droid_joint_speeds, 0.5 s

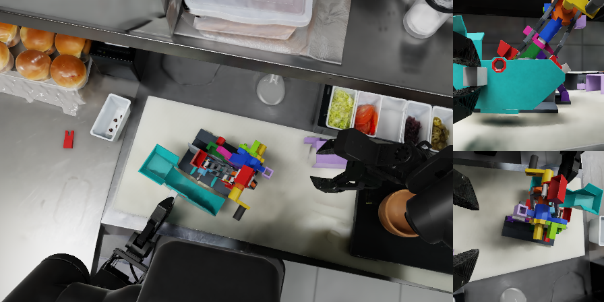R joints -61 -76 58 -133 -41 50 51, 365 -170 282, 5 52 -85, 100 -8 1, 55. L joints 52 22 -14 -105 -85 7 41, 226 166 94, 95 -31 -5, -4 3 -100, 26. Camera 153 -9 1110, 23 6 -97, 23 -97 0

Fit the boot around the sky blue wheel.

[0.00, 0.00, 0.00, 0.00, 0.00, 0.00, 0.00, 0.40, -0.11, -0.05, -0.04, 0.17, 0.00, -0.01, 0.14, 0.88]
